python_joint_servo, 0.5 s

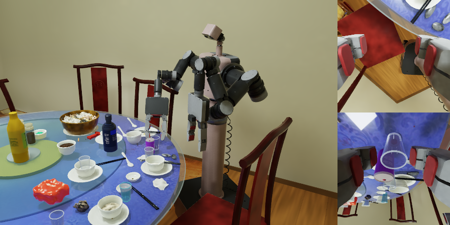R joints -45 116 -153 69 27 -79 7, 459 84 66, 22 46 -86, -90 43 1, 72. L joints -148 -72 115 -115 -72 147 -72, 344 424 169, 1 -1 -100, 3 -100 1, 106. Camera 951 1677 850, -32 -88 -34, -94 34 0
right.servo_j([-0.790, 2.028, -2.665, 1.203, 0.463, -1.376, 0.121])
right.gripper.move(0.072)
left.servo_j([-2.581, -1.259, 2.016, -2.013, -1.249, 2.561, -1.260])
left.gripper.move(0.106)

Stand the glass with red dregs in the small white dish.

right.servo_j([-0.785, 2.035, -2.663, 1.179, 0.469, -1.364, 0.102])
right.gripper.move(0.047)
